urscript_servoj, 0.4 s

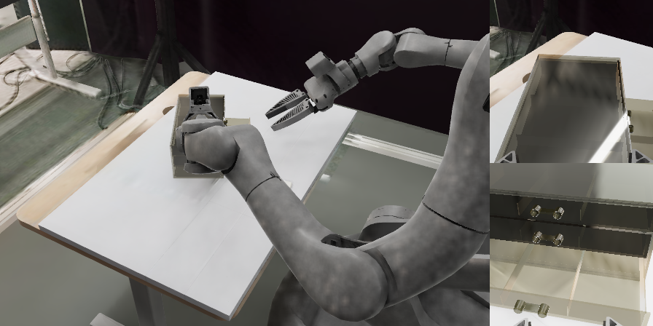R joints -74 -35 10 -105 15 -18 43, 492 -235 65, 64 56 -52, 66 -75 1, 47. L joints 42 29 18 -112 -12 45 -39, 568 2 154, 49 -69 -53, -82 -58 1, 73. Camera 56 753 811, 36 -68 -64, -88 -48 1
servoj([-1.2921, -0.6147, 0.1778, -1.8340, 0.2640, -0.3111, 0.7455]) # right
rq_move(155) # right
servoj([0.7252, 0.5052, 0.3211, -1.9492, -0.2022, 0.7849, -0.6800]) # left
rq_move(100) # left

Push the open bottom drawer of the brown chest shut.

servoj([-1.3469, -0.4924, 0.1068, -1.9373, 0.2091, -0.3816, 0.5479]) # right
rq_move(153) # right
servoj([0.6360, 0.3744, 0.4159, -1.7115, -0.1578, 0.6090, -0.6288]) # left
rq_move(101) # left
